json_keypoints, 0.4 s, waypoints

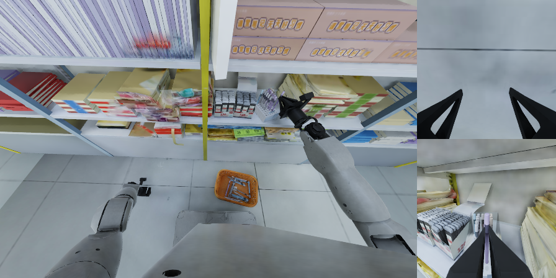R 658 -299 742, 93 37 6, 37 -93 1, 7. L 308 576 49, 0 0 -100, 0 -100 0, 89. Base. Camera 159 61 1153, 53 0 -85, 2 -100 1
{"right": {"points": [546.4, -342.9, 734.6, 652.8, -286.2, 741.8, 662.8, -311.5, 742.1]}, "left": {"points": [308.1, 575.9, 169.1, 308.1, 521.4, 49.1, 307.9, 630.5, 49.2]}, "base": [0.0, 0.0, 0.000]}

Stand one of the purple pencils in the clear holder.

{"right": {"points": [548.5, -343.1, 722.3, 655.7, -288.5, 729.9, 663.8, -309.1, 730.1]}, "left": {"points": [308.4, 575.3, 169.0, 309.1, 520.8, 49.0, 308.8, 629.8, 49.0]}}
